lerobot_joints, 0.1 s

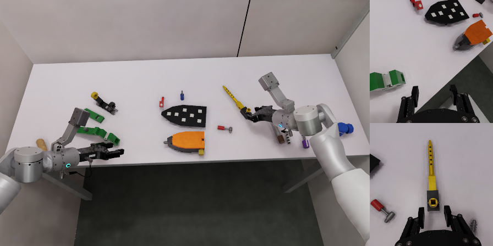R joints 50 41 -52 -66 47 41 20, 621 -252 57, 57 34 -75, 51 -86 0, 34. L joints -39 71 56 -95 -80 33 -20, 465 235 90, 43 -61 -66, -52 -77 37, 54. Camera 147 -7 867, 47 1 -88, 0 -100 -1
{"right_j1.pos": 50.3, "right_j2.pos": 40.8, "right_j3.pos": -52.1, "right_j4.pos": -65.6, "right_j5.pos": 47.0, "right_j6.pos": 40.9, "right_j7.pos": 19.9, "right_grip.pos": 47, "left_j1.pos": -39.1, "left_j2.pos": 71.3, "left_j3.pos": 56.1, "left_j4.pos": -95.0, "left_j5.pos": -79.6, "left_j6.pos": 33.2, "left_j7.pos": -20.4, "left_grip.pos": 75}

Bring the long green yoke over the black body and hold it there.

{"right_j1.pos": 50.2, "right_j2.pos": 40.8, "right_j3.pos": -52.2, "right_j4.pos": -65.7, "right_j5.pos": 47.0, "right_j6.pos": 41.0, "right_j7.pos": 19.8, "right_grip.pos": 47, "left_j1.pos": -35.2, "left_j2.pos": 74.0, "left_j3.pos": 54.8, "left_j4.pos": -94.5, "left_j5.pos": -88.1, "left_j6.pos": 29.5, "left_j7.pos": -11.7, "left_grip.pos": 74}
